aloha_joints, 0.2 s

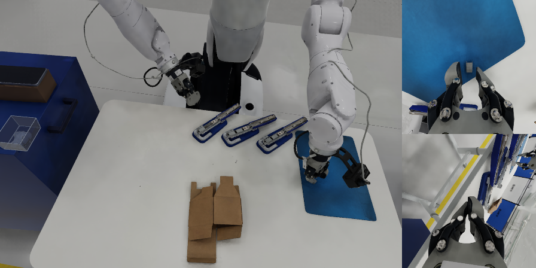R joints 5 -53 -74 -109 -111 35 33, 274 -143 31, 48 61 -63, 38 50 78, 0. L joints 33 -92 -86 -39 78 50 -65, 544 249 20, 14 15 -98, 74 -67 0, 27. Camera 926 -90 729, -59 -2 -81, -7 100 3
[0.578, -1.611, -1.505, -0.683, 1.359, 0.878, -1.133, 0.23, 0.095, -0.922, -1.299, -1.910, -1.936, 0.614, 0.578, 0.00]

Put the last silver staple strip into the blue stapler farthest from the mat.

[0.578, -1.611, -1.508, -0.679, 1.359, 0.876, -1.128, 0.00, 0.095, -0.922, -1.299, -1.910, -1.936, 0.614, 0.578, 0.00]
